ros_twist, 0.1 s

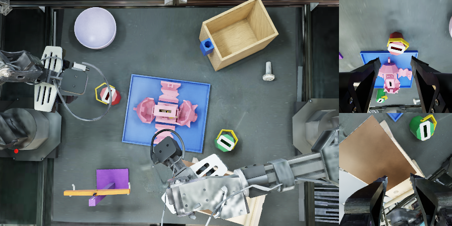R -117 -73 214, -2 -24 -97, 64 -75 18, 33. L 113 264 182, -4 -26 -96, 99 -14 0, 46. Camera 0 -8 853, 7 3 -100, 1 -100 -3

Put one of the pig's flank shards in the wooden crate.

right_twist: {linear: {x: 0.055, y: 0.090, z: 0.000}, angular: {x: 0.04, y: 0.12, z: 0.61}}
right_gripper: {position: 0.034}
left_twist: {linear: {x: 0.000, y: 0.000, z: 0.000}, angular: {x: 0.00, y: 0.00, z: 0.00}}
left_gripper: {position: 0.045}
